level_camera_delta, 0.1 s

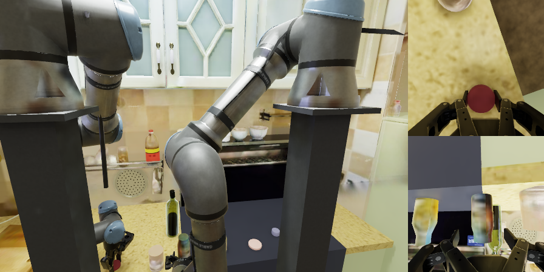R -89 724 750, -3 32 95, -100 0 -4, 88. L -416 805 762, 0 100 0, -21 0 -98, 54. Camera 815, 0 23 97, 100 0 0

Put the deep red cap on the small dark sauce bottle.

R500500500500500500500 L498488503500500500460
